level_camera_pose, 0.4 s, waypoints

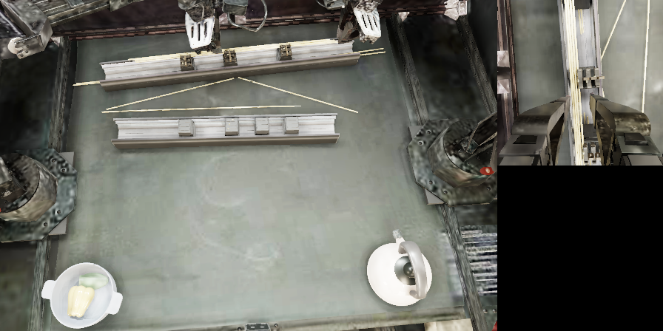R 216 755 615, -38 93 -6, 13 -1 -99, 9. L -74 742 582, 33 94 3, 5 2 -100, 22. Camera 831, 0 93 36, 100 0 0
R554689404462593494513499401009 L481685395533594503505502400022

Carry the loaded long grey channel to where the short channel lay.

R541681402470595492542506410053 L485682379519598510464516408053
